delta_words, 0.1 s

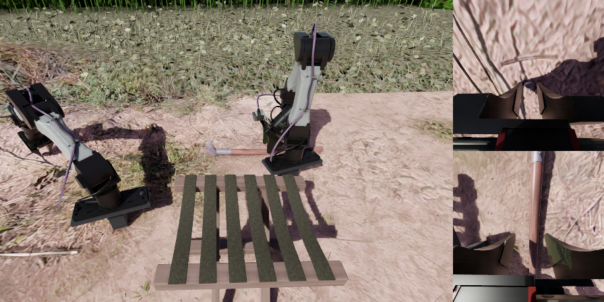R 171 570 813, -65 76 -10, -9 6 99, 69. L -830 612 835, -46 81 37, 61 -1 79, 35. Camera 623, 0 59 81, 100 0 0

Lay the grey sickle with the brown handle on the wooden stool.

R down 25 away 10 tipaway 2 tipright 1 open 1 L up 3 tipaway 0 open 10
